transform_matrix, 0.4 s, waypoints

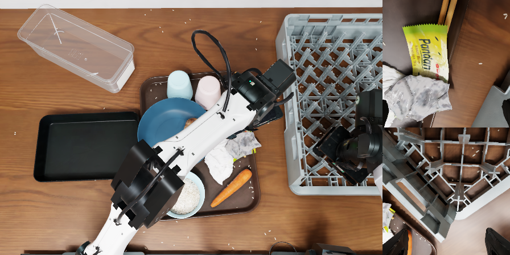R 234 -271 167, 19 1 -98, -67 -73 -13, 61. L 346 -107 107, 19 -14 -97, 36 -91 20, 90. Camera 49 30 889, 33 1 -94, 0 -100 -1
right matrix: 0.715 -0.675 0.185 0.234 -0.688 -0.726 0.009 -0.271 0.129 -0.134 -0.983 0.167; gripper: 0.061
left matrix: 0.916 0.356 0.185 0.346 0.383 -0.913 -0.139 -0.107 0.120 0.198 -0.973 0.107; gripper: 0.090

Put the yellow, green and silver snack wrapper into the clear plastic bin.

right matrix: 0.715 -0.674 0.186 0.234 -0.687 -0.726 0.009 -0.271 0.129 -0.134 -0.983 0.167; gripper: 0.060
left matrix: 0.938 0.317 0.139 0.344 0.335 -0.933 -0.131 -0.102 0.088 0.170 -0.982 0.062; gripper: 0.089
